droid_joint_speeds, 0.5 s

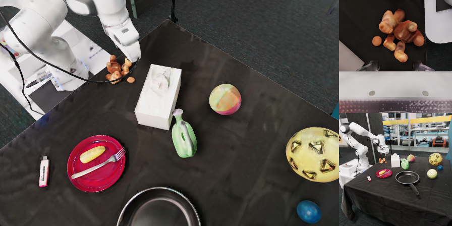R joints 19 -42 11 -168 10 127 -11, 259 147 112, 0 0 -100, -98 20 0, 60. Camera 767 -169 716, -31 34 -89, 75 66 -1

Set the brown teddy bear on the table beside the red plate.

[0.05, 0.08, 0.05, -0.04, 0.04, 0.13, 0.06, 0.24]
